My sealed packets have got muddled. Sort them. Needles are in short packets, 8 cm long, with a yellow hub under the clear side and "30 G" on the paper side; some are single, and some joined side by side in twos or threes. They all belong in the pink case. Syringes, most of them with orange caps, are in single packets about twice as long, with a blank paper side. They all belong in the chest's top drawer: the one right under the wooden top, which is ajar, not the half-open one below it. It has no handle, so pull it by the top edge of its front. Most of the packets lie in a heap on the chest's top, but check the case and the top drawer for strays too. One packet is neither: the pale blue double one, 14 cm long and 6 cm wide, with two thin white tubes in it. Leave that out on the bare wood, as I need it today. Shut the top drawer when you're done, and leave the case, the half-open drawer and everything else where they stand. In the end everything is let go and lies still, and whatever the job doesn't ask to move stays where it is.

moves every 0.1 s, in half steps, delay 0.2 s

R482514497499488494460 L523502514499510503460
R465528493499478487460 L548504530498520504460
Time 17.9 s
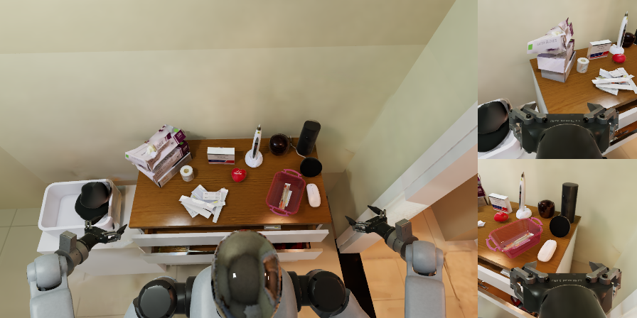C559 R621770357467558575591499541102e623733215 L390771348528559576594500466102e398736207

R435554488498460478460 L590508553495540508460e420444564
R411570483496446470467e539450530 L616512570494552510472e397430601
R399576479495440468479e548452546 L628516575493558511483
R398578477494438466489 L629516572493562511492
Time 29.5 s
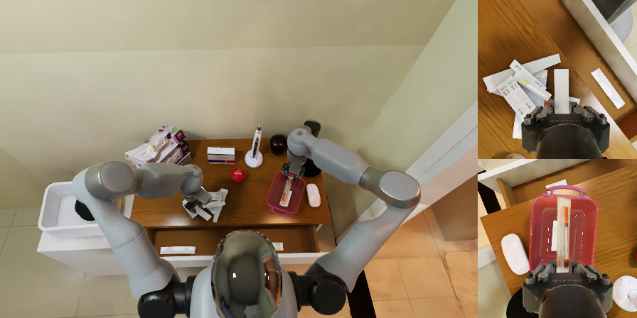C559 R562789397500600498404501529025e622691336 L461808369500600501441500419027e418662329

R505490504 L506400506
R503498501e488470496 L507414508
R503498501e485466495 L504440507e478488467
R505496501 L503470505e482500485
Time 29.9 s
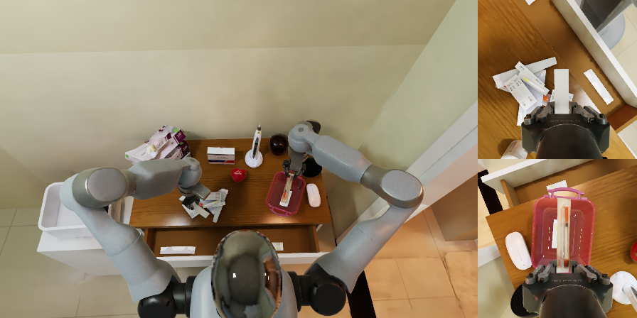C559 R562785397500600498404501529025e621687335 L460794368500600500441499419027e416656321

R503496501 L505488509
L503496505
L503496505
L503496505
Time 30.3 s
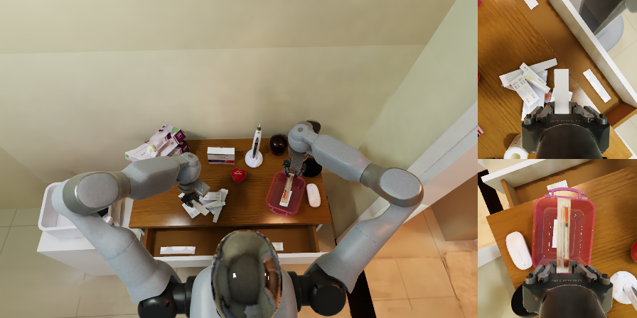C559 R563784398501600499404501529025e620684334 L461789368500600500441500419027e414654317

L503496505
L500498504
hold
hold
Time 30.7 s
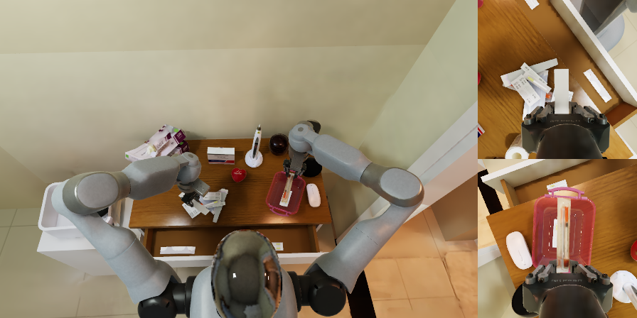C559 R563784398501600499404501529025e620683334 L461789368500600500441500419027e414654317

hold
R487502478499514503500 L488504477500486500500
R472504454498528504500 L479508452500472500500
R453506414496548505500 L463516406497450499500
R437508386494564506500e508474474 L451520378497434499500
R429508373494568506500e508476474 L452542373496432500500
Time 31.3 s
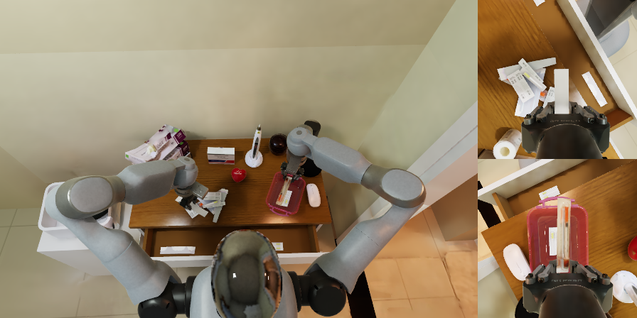C559 R558784391498600498411499545025e620682332 L458789363500600502455502411027e410655313

R433508372494568506500 L461560384497434499500
R429508370494568506500 L474596418497464499500
R429508370494568506500 L487626447496494500500e504548581
R435516383494564506500 L493642469e528556618
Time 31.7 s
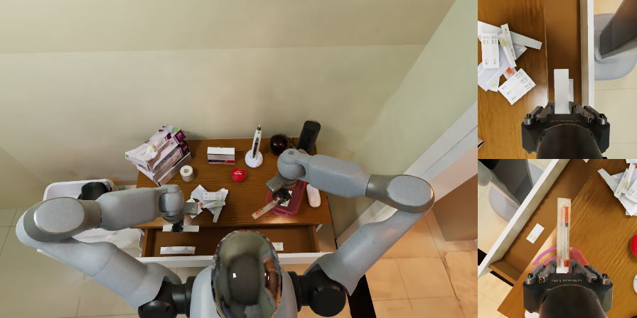C559 R544786367492600497446498584025e621677328 L448799343500600503501503400027e397660305

R451526399495562503500 L496642481
R473554428499550498500e403406502 L498634489
R485582436500536496500e420468538 L500622493e535586593
R501616455497512495500 L499588498499500498514e545552571
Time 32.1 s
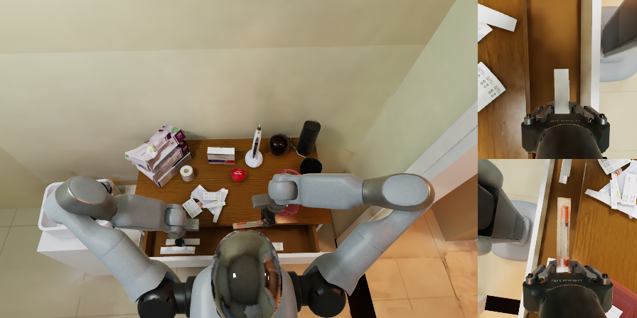C559 R529790347483599497486500599025e613667328 L447827338500600501502501400027e399674324

R500638477 L495560499498500501513
R502648485e429580603 L495528499498498501510
R504648491e419586595 L501510497e536492521
R509640495 Le545480520
